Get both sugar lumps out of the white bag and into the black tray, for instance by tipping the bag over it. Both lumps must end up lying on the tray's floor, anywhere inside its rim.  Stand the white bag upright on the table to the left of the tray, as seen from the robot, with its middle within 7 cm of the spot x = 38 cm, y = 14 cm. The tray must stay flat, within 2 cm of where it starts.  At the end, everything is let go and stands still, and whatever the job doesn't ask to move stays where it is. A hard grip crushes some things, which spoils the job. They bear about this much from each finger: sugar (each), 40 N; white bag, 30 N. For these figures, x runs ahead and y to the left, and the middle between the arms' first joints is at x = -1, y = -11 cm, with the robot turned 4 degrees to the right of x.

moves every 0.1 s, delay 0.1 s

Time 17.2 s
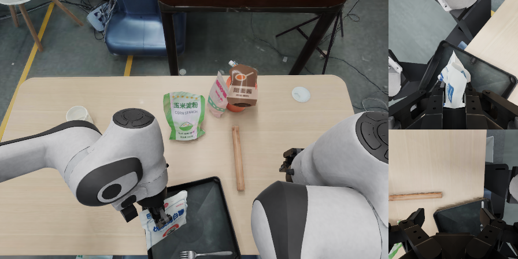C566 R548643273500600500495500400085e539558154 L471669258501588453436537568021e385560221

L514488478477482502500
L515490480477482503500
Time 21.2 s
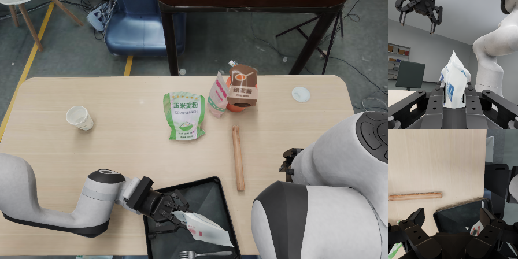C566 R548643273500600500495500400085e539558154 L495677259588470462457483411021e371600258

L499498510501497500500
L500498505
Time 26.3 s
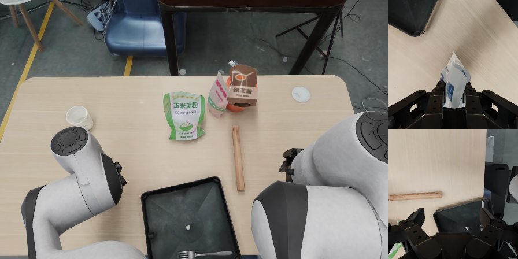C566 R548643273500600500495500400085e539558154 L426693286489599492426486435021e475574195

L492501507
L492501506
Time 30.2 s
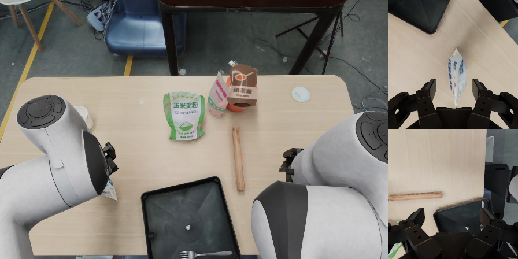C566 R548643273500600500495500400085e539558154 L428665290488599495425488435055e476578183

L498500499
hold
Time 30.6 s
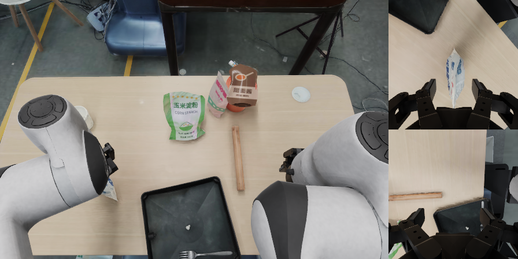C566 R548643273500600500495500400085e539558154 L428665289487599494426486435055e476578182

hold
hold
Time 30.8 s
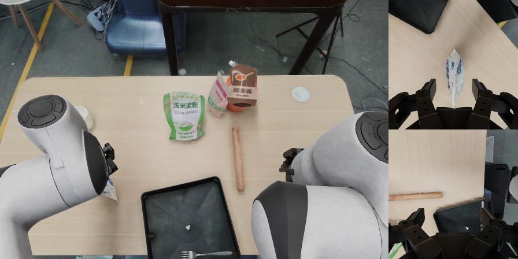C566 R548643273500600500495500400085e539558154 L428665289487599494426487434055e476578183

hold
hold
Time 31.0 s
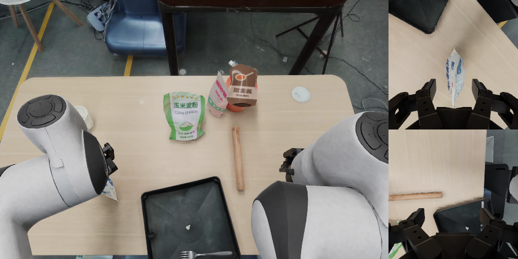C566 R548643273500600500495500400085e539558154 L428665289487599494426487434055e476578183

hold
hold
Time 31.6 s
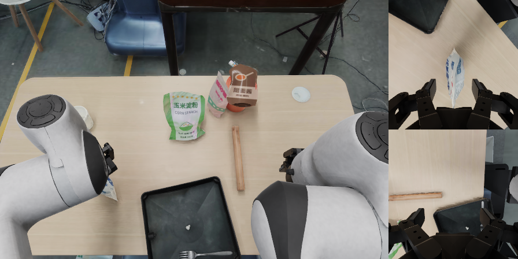C566 R548643273500600500495500400085e539558154 L428665289487599494426487434055e476578183

done
